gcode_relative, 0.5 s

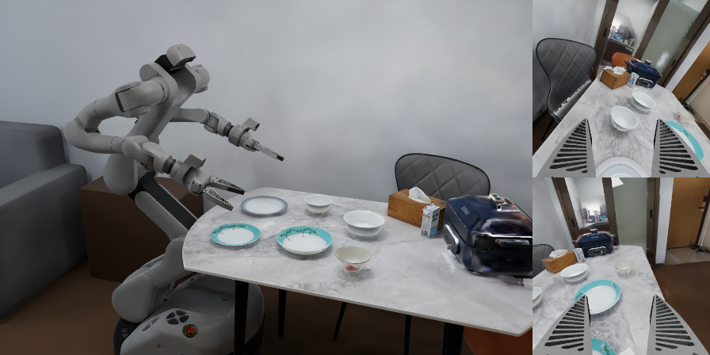R 352 -244 207, 92 9 -39, 6 -99 -11, 103. L 334 246 207, 93 -8 -37, 7 -93 37, 110. Camera 992 -1659 851, -33 88 -34, 94 35 0

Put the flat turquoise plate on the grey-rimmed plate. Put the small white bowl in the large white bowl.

T1 G91 G1 X41.3 Y45.1 Z-0.2 A7.2 B7.1 C9.7 S72.6
T2 G91 G1 X-10.2 Y-36.6 Z-11.2 A-7.9 B3.4 C-8.2 S85.9
